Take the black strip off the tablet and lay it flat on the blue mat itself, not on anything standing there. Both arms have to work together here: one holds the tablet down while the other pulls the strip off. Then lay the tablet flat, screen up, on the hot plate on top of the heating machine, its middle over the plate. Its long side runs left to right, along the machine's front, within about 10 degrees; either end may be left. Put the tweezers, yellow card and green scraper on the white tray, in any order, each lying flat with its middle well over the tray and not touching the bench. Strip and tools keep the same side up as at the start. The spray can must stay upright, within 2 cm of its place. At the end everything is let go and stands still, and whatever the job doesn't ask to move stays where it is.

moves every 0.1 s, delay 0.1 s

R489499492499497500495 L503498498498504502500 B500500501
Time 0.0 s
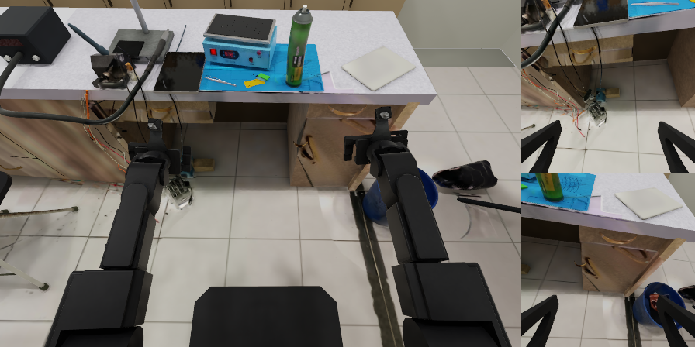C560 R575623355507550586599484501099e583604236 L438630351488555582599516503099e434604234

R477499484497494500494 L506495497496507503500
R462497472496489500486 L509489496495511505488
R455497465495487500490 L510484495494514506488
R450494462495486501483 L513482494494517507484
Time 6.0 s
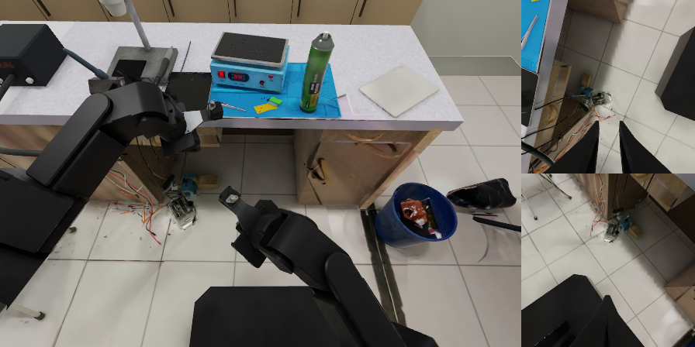C560 R489620289448577538559500581000e566610217 L462612335519594527532520408020e402580265

B519507500
B519507500
B520507500
B520507500
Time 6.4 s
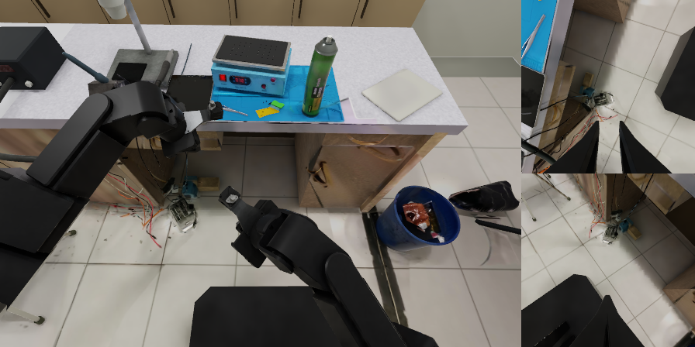C559 R489618290449577539560500580000e565608218 L463611337519594527531520407020e401579268

B520507500
B520507500
B520507500
B520507500
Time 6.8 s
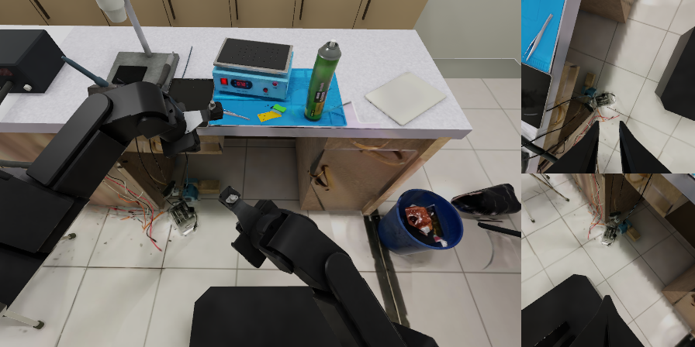C559 R483616291448577539560500580000e560606219 L457609337519594527532520407020e396576268

B519507500
B519507500
B519507500
B520507500
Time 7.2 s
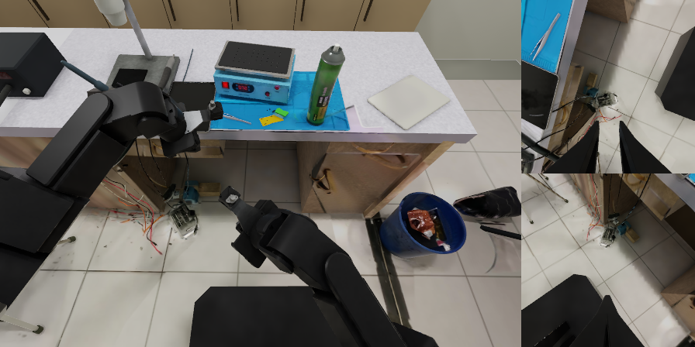C560 R485620292448577538559500581000e562610221 L458613338519594527533520408020e398580268

B520507500
B520507500
B520507500
B520507500
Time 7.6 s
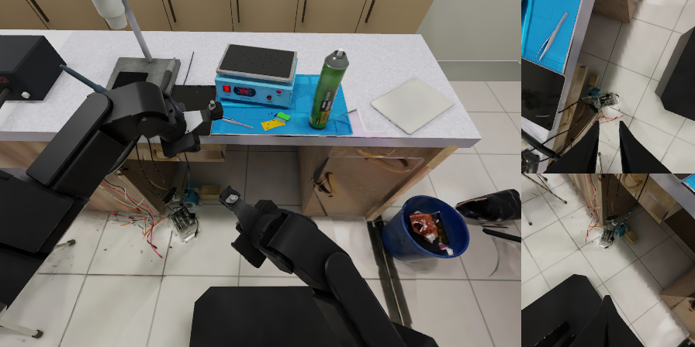C560 R489619291448577539559500580000e565609219 L462612337519594527532520408020e401579267

B520507500
B520507500
B520507500
B519507500
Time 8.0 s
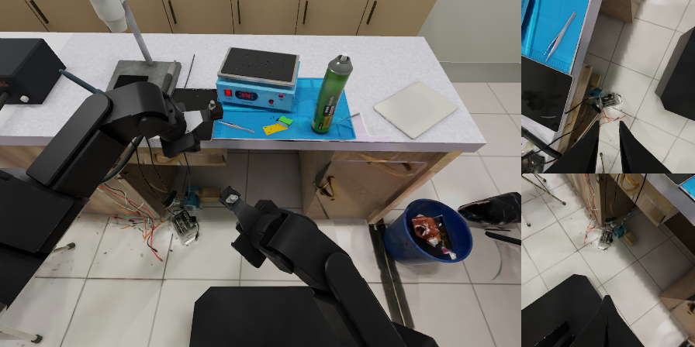C559 R487618288448577538559500581000e564608217 L460611334519594527532520408020e400578265

B519507500
B519507500
B520507500
B520507500
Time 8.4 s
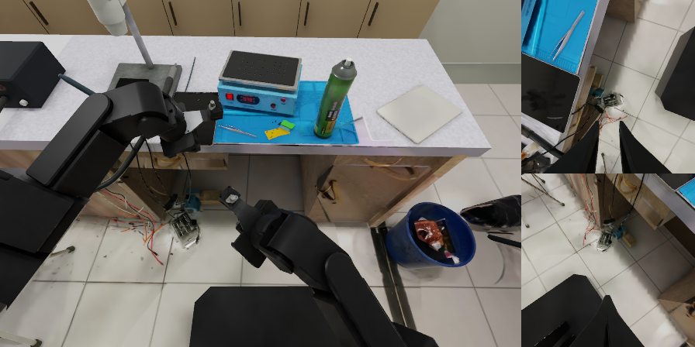C559 R488619289448577538559500581000e565609218 L461612335519594527533520408020e401579265

B520507500
B520508500
B520508500
B520507500
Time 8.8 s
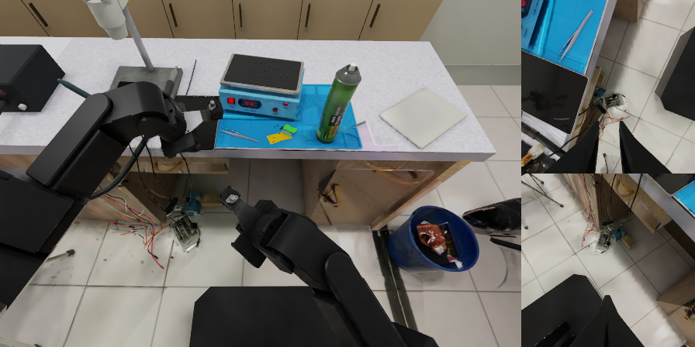C561 R490621289448577538558500581000e567611219 L463614335519594528533520408020e403581265

B520507500
B520507500
B520507500
B519507500
